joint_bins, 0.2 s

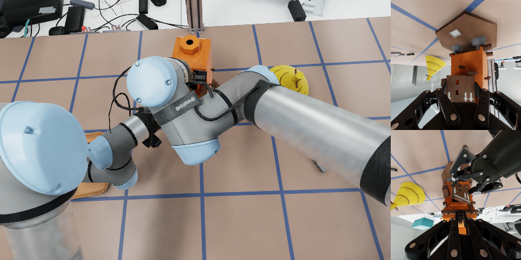R joints 123 -69 98 -152 -117 -146, 594 26 246, 62 -11 -77, 18 98 0, 16. L joints -93 -134 -124 58 50 -167, 588 36 146, 68 -69 -25, 71 70 0, 72. Camera 166 -19 798, 42 4 -91, -3 -100 -5

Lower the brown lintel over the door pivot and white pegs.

128 128 128 127 128 128 0 128 128 128 128 128 128 93
